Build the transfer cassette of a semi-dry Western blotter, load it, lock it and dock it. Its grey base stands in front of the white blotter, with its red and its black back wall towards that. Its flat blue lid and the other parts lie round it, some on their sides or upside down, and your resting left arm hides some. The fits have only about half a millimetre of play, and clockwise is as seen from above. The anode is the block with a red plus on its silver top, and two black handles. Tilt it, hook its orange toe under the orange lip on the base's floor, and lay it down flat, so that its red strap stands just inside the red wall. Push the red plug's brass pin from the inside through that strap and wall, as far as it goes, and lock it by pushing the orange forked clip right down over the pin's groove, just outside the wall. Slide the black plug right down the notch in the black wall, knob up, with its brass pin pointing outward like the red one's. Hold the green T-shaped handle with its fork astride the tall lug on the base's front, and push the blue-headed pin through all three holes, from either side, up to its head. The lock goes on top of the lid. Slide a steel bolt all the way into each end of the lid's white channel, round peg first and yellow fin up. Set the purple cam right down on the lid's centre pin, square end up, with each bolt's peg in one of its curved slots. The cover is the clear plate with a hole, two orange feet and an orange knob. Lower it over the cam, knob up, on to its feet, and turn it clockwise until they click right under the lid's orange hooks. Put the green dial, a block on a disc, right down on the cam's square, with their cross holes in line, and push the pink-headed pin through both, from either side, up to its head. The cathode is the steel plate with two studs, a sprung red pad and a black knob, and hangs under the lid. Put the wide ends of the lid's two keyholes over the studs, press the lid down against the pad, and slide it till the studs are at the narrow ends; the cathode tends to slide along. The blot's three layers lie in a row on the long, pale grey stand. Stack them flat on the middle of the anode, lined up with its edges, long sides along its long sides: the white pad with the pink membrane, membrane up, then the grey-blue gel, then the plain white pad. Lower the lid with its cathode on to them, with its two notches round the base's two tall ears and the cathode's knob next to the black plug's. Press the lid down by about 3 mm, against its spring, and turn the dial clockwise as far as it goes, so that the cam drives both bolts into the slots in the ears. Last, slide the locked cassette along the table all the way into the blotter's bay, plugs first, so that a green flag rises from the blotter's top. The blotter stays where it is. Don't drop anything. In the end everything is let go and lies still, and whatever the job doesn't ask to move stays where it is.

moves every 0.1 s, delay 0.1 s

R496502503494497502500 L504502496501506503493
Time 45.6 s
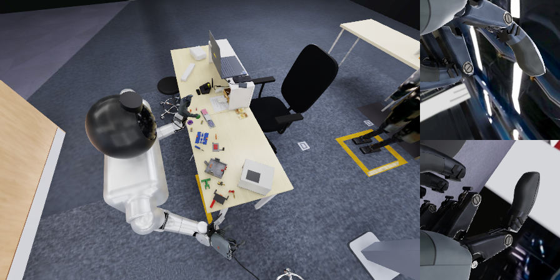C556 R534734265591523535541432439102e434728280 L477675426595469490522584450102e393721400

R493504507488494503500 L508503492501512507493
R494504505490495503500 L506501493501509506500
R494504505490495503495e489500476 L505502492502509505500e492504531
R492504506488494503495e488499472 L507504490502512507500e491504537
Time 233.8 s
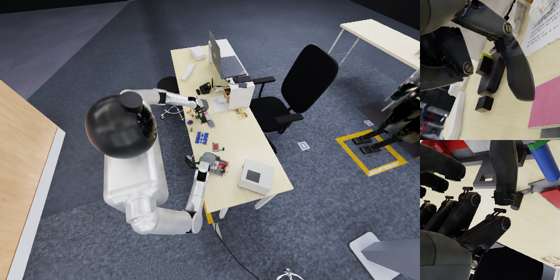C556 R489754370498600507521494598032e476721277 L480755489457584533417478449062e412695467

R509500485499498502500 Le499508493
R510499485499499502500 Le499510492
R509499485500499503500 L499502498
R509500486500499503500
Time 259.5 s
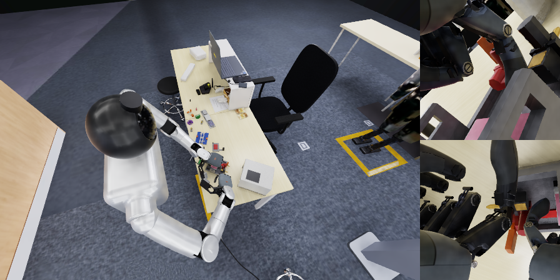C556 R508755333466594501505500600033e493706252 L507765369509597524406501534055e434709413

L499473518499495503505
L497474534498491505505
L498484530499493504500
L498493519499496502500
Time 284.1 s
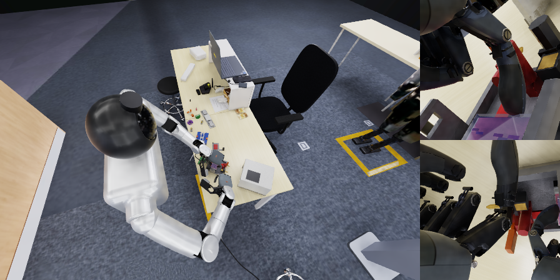C556 R508755333466594501505500600035e493706252 L508765370504599514406499534038e435708417

hold
hold
hold
hold
L501500501
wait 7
L501500500500499500528
L501500500500499500528
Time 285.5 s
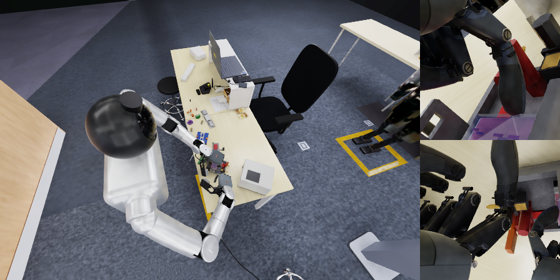C556 R508755333466594501505500600035e493706252 L508765371504599514406499534038e435708417

L501499499500500499518
L500499499499500499506
hold
hold
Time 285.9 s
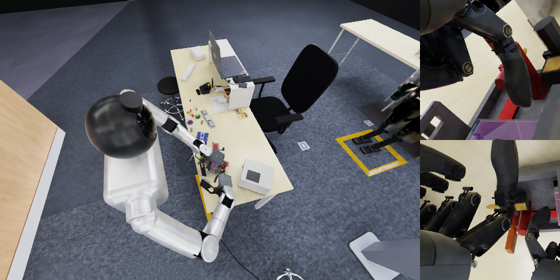C556 R508755333466594501505500600035e493706252 L509765371505599513406500534053e435708417

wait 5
L500492500
L500484500
L500478503501499501500
L500475507
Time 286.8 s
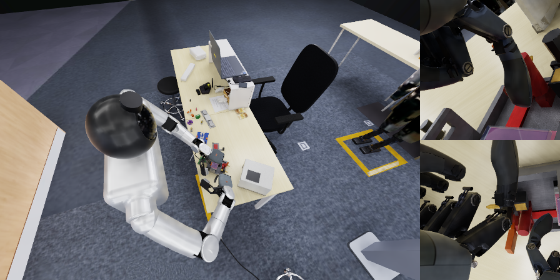C556 R508755333466594501505500600035e493706252 L508761371504599514406499533053e435709418

L500483510500498500506
L499493514501497500506
L497497514501497501505
L497497513501497502500
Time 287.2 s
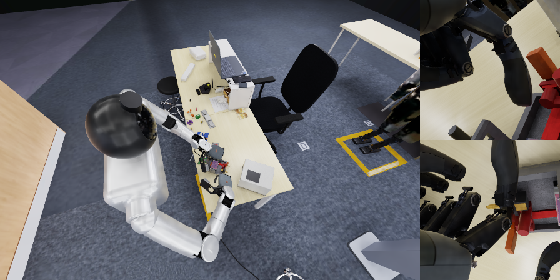C556 R508755333466594501505500600035e493706252 L508755376503599515405499530054e434709422

L496497514501497502500
L497497514501497501500
L497497514501497501500
L496498513501497501505
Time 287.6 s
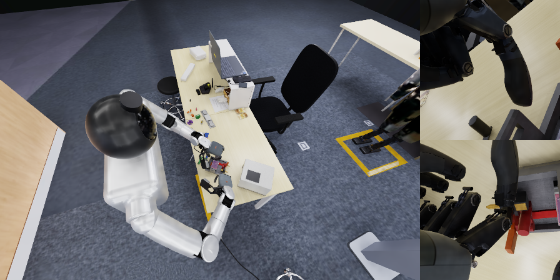C556 R508755333466594501505500600035e493706252 L507753381501599516403496526054e432710426

L496499514501497501505
L496499514501497502505
L497498514501497502505e492505499
L497498514501497501505e490506498
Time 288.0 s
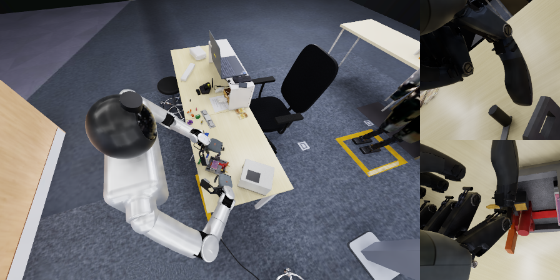C556 R508755333466594501505500600035e493706252 L505752387499598518402495521055e430710428

L496499511500497502500
L496499512500497502500
L497499514501497501500
L496500514501497501500
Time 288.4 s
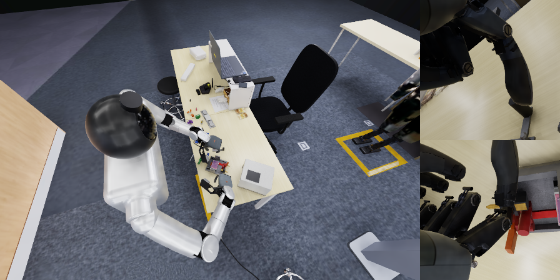C556 R508755333466594501505500600035e493706252 L504752392496598519402493517055e428712429

L497500514501497501500e492505498
L497500514501497502500e492505496
L496500510500497502500
L497499511500497501500
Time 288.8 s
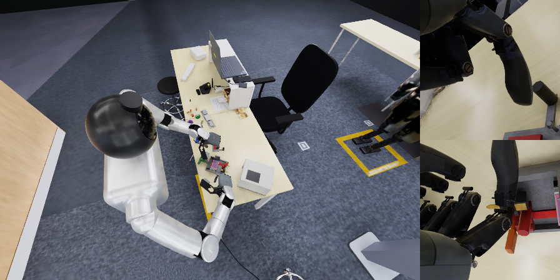C556 R508755333466594501505500600035e493706252 L503751399493598520401491512055e425713429

L496499514501497501500
L497500510
L497500510501498501505
L497500512501497501505e494504496
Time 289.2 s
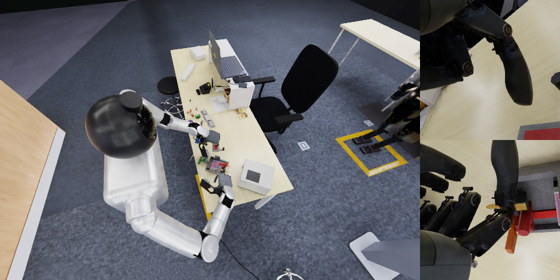C556 R508755333466594501505500600035e493706252 L502751404492597521401490508056e423714431

L497501514501496502505e494504496
L496501510500497502505
L497499512500497501500
L496500514501497501500
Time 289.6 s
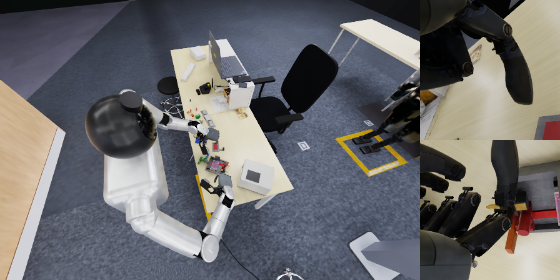C556 R508755333466594501505500600035e493706252 L501751408490597522401488504056e421715430

L496501513501497501500
L497501513501497502505
L497500514501497502505
L497500514501497501505e496502499
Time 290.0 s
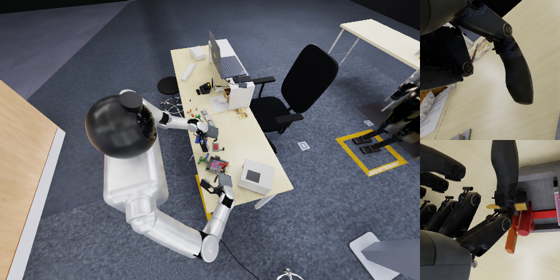C556 R508755333466594501505500600035e493706252 L499751415487596523401487499057e420715432

L497500514501497501505e495502498
L496501511500497502505
L497500512500497501500
L497500513501497501500
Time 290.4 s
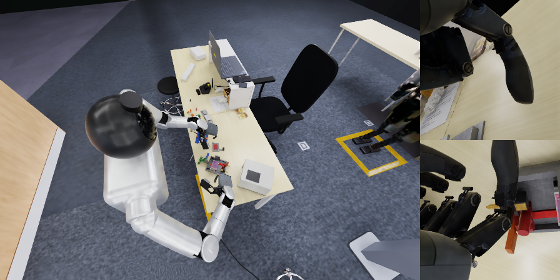C556 R508755333466594501505500600035e493706252 L498751421484596523401485494058e418715433

L496500514501497501505
L497500513501497501505
L497500514501497502505
L497500514501497502505
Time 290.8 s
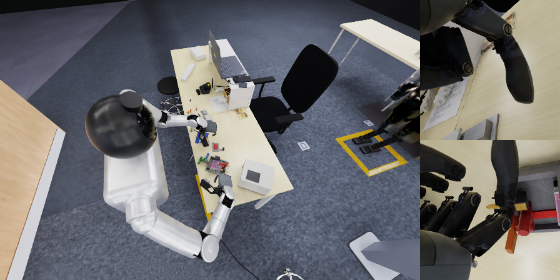C556 R508755333466594501505500600035e493706252 L497751426482595524402484489059e417715434

L497500515501496501500
L497500514501496501500
L496501513501497502500
L497500513501498502505
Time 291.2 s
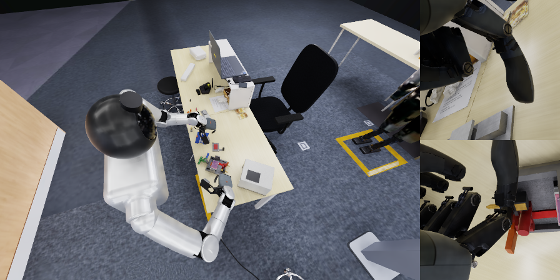C556 R508755333466594501505500600035e493706252 L496751432479595524403483484059e417715436

L497500514501497501505
L497500515501497501505
L497501514500497501505
L497501514500497502505e499501500
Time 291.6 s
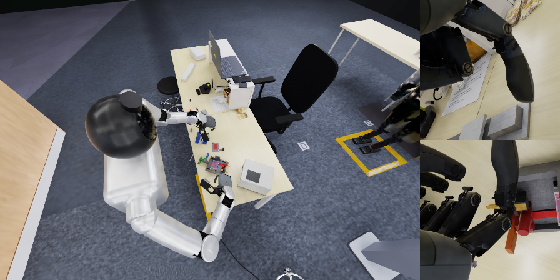C556 R508755333466594501505500600035e493706252 L495750438477594525404482480060e416714438

L496501514501497502500e499501499
L497501511501497501500
L497501511500497501500
L496501514501496502500
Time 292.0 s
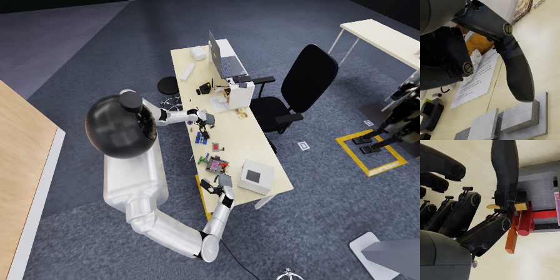C556 R508755333466594501505500600035e493706252 L494750444475594525405481475061e416714438

L496502515501496502500
L497501514501497501500
L498500515501497501500
L498501514501497501500
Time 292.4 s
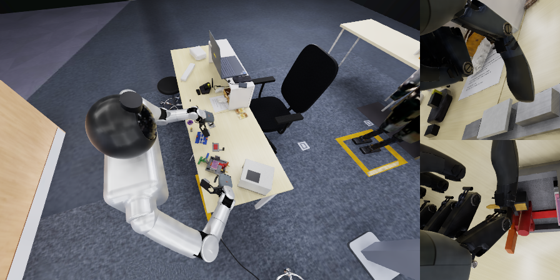C556 R508755333466594501505500600035e493706252 L492751450472593525407480470061e415714440

L498501514501497501500
L499500510
L499500510500498501505
L498501512500497501505
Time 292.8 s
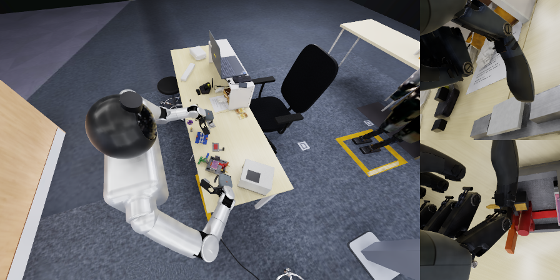C556 R508755333466594501505500600035e493706252 L491751455470592525408479466061e415713442

L498501514501496501505
L498501514501497501505
L498501515501497501500
L498501514501497501500
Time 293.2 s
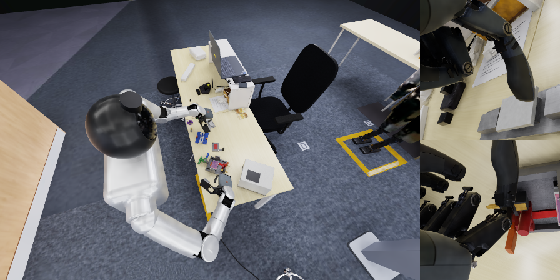C556 R508755333466594501505500600035e493706252 L490752460467591525410478462062e415713443

L499501513501497501500
L499500508
L499500508500498500500
L499501509500498501500
